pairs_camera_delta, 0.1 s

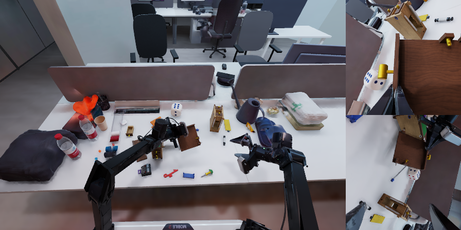R 290 154 691, -64 -2 76, -41 -84 -36, 81. L 43 80 846, 65 -17 74, 30 95 -4, 6. Camera 865, 1 -69 -72

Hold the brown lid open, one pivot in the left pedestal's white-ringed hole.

R: position x=+0 y=+0 z=+0 rotation rx=-0.1 ry=+0.0 rz=+0.0 grip=+1 | L: position x=-16 y=-23 z=-16 rotation rx=+11.0 ry=+2.4 rz=+6.2 grip=-6
